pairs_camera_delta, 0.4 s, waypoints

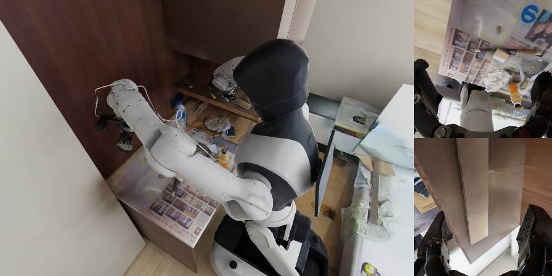R 147 -259 1308, 26 12 96, 54 -84 -4, 92. L -325 10 959, -14 65 75, 16 -73 66, 117. Camera 1099, 0 -67 -74

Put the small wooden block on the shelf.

R: position x=-7 y=-1 z=-8 rotation rx=+0.3 ry=-0.7 rz=+0.0 grip=+13 | L: position x=+0 y=+0 z=+0 grip=+1
